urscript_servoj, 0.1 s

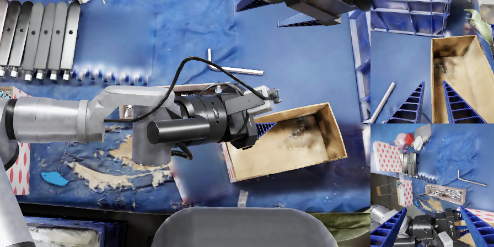R joints -84 -64 38 -82 65 -84 133, 445 -90 307, 16 64 -75, 5 -76 -64, 99. L joints -76 49 -78 -119 49 29 61, 323 -133 107, 18 -81 -55, -97 -22 1, 35. Camera 161 8 865, 19 4 -98, 1 -100 -4
servoj([-1.4705, -1.1157, 0.6704, -1.4356, 1.1402, -1.4661, 2.3237]) # right
rq_move(10) # right
servoj([-1.3198, 0.8480, -1.3547, -2.0721, 0.8532, 0.5021, 1.0722]) # left
rq_move(169) # left

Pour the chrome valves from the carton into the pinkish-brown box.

rq_move(9) # right
servoj([-1.3941, 0.9286, -1.3280, -2.1504, 0.9447, 0.5194, 1.0665]) # left
rq_move(167) # left
